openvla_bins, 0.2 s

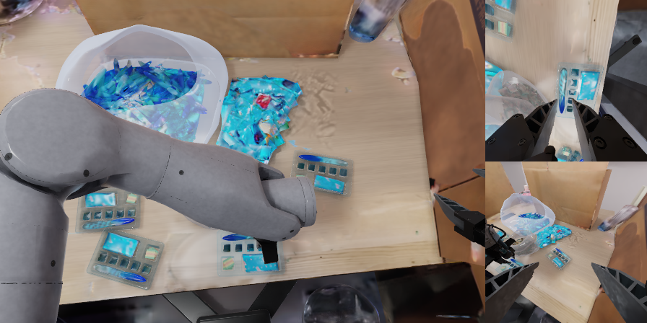R 345 37 552, -39 -40 83, 87 -46 18, 82. L 32 157 758, -8 36 93, 13 93 -34, 23. Camera 848, 0 -41 -91

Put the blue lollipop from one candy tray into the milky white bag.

128 128 128 128 128 128 254 130 126 135 127 130 135 70
